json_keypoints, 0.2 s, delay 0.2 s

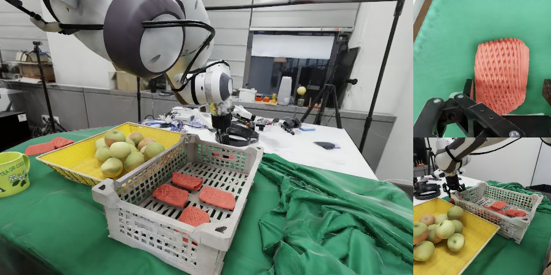R 797 -71 28, 6 -15 -99, -87 -49 2, 84. Camera 93 -297 357, 86 38 -34, 42 -91 5
{"arm": {"points": [790.4, -53.1, 146.0, 842.6, -45.3, 26.4, 752.4, -96.3, 28.6]}}

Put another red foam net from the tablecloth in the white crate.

{"arm": {"points": [794.2, -53.9, 129.5, 849.2, -46.9, 11.1, 758.8, -98.1, 11.7]}}
